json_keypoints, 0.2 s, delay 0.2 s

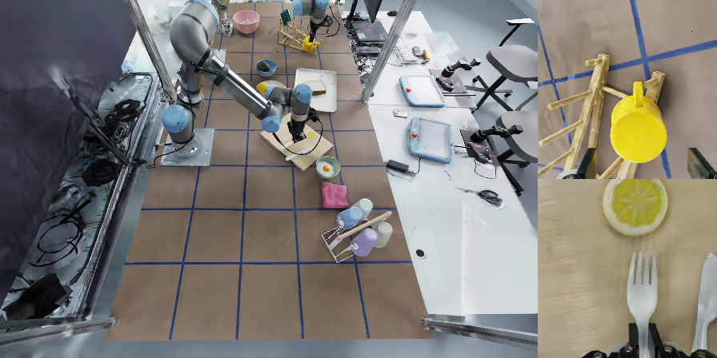R 565 -355 52, -1 0 -100, 54 -84 -1, 13. L 709 435 148, 0 51 -86, -21 -84 -50, 78. Camera 423 -1126 1010, 1 49 -87, 100 0 1
{"right": {"points": [566.5, -355.9, 172.2, 556.4, -341.7, 52.4, 574.2, -369.2, 52.1]}, "left": {"points": [709.3, 373.5, 251.5, 699.4, 393.5, 123.9, 719.4, 475.8, 172.6]}}

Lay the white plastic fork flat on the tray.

{"right": {"points": [595.1, -328.6, 175.5, 589.8, -319.4, 55.6, 599.1, -337.0, 55.5]}, "left": {"points": [709.3, 373.4, 251.4, 699.4, 393.6, 123.8, 719.4, 475.7, 172.6]}}
